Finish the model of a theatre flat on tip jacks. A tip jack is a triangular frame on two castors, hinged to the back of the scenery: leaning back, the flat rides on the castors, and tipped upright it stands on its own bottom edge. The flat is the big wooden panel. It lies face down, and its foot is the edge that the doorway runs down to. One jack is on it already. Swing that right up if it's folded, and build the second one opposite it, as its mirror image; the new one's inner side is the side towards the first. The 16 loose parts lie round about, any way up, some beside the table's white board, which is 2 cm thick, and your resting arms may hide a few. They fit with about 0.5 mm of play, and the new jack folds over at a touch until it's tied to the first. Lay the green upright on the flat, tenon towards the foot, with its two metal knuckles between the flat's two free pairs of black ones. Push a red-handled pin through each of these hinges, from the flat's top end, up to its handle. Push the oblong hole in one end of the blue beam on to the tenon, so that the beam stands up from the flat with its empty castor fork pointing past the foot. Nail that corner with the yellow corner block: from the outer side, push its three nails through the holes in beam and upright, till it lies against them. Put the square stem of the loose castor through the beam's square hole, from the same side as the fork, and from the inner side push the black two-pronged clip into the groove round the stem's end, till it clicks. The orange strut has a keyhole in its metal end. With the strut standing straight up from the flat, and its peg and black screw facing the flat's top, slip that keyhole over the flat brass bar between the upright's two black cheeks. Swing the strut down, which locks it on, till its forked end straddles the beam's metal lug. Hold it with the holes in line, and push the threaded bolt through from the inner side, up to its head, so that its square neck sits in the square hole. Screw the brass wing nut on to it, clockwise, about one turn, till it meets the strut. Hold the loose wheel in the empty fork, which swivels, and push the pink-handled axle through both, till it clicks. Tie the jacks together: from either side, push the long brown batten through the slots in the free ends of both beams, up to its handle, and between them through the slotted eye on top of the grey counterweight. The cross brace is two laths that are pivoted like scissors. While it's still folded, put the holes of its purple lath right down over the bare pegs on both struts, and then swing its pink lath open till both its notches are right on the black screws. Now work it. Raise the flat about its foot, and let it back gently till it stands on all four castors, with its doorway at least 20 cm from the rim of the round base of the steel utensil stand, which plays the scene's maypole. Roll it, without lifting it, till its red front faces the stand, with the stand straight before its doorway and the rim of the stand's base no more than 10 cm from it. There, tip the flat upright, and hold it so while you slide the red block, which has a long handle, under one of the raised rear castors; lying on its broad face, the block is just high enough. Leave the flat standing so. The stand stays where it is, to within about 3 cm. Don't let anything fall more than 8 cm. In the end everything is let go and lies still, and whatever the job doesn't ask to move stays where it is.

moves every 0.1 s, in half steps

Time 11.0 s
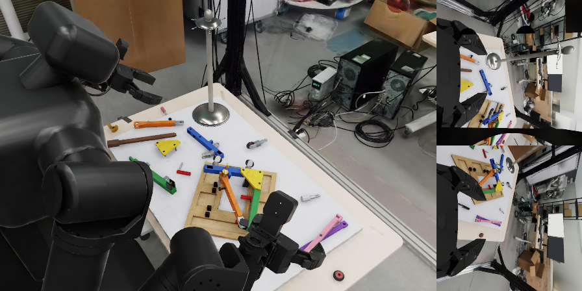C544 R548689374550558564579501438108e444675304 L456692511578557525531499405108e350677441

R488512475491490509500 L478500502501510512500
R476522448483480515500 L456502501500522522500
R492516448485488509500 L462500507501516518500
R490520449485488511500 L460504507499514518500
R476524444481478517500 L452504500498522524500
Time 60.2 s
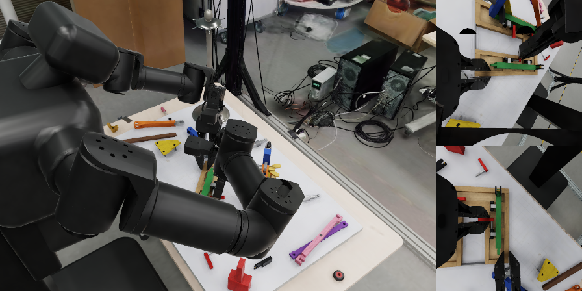C544 R501737437483599503521500598010e521648350 L490742471490586451402500521016e429656485

R501500512
R501500514
R501498510
R501500508
R501500512
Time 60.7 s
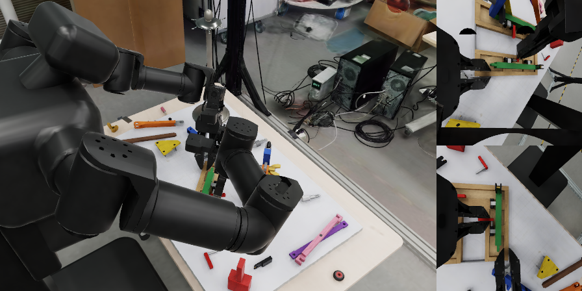C544 R501737439483599503521500598010e520648352 L490742471490586451402500521016e429656485

R501500510
R500500504
hold
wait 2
R500500504
R501500508
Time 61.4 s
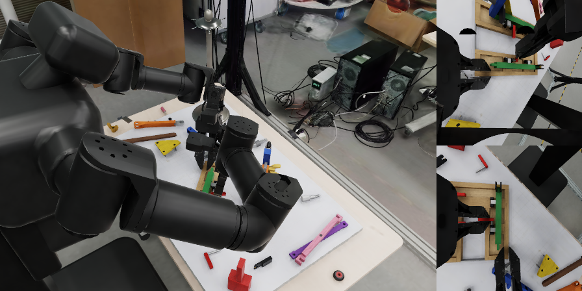C544 R501737440483598503521501598010e520648353 L490742471490586451402500521016e429656485

R501500512
R501500516
R503500518
R503500518
R501500512
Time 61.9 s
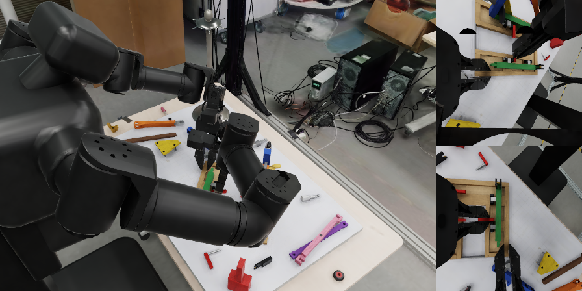C544 R502737443483598503521501598010e520648356 L490742471490586451402500521016e429656485

R500500504
R498500498
hold
hold
hold
hold
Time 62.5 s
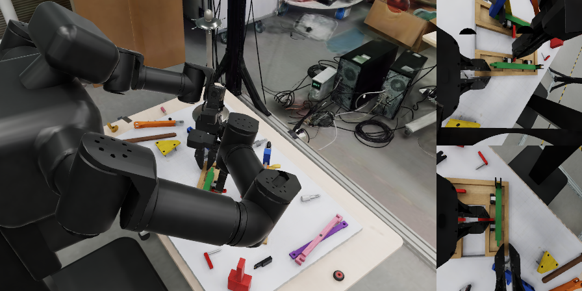C544 R502737443483599504521500598009e519648356 L490742471490586451402500521016e429656485

hold
hold
R500500498500500500515
R500500498500500500515
R500500498500500500512
R506502498500502498505
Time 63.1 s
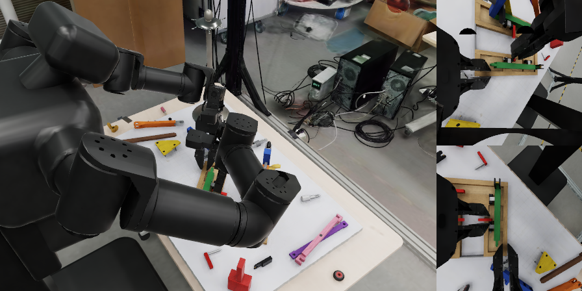C544 R501736443483598504521500598022e519648355 L490742471490586451402500521016e429656485

R506502498
R508502499
R508502499
R508502497
R508502497
R508502499
R510504499
R510504497
R508502497
R508502499
R508502499
R508502497
R508502497
R508502499
R510504499
R510504497
R508502497
R508502499
R515462493500502502500
R521420486502506502500
